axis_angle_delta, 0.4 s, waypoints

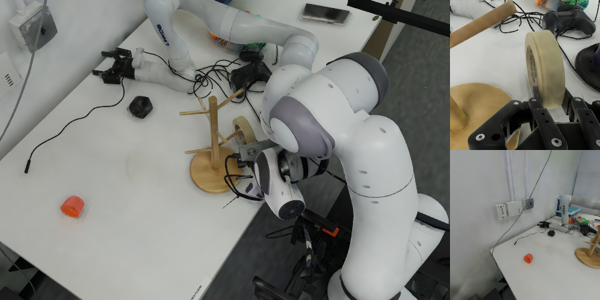R 454 -249 54, 66 -59 -47, -66 -75 0, 31. Camera 100 451 1261, 29 -45 -84, -84 -54 0

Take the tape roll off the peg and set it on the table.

position: 0.2 0.1 -0.1; rotation: 0.23 -0.62 0.74 0.6; gripper: 0.0
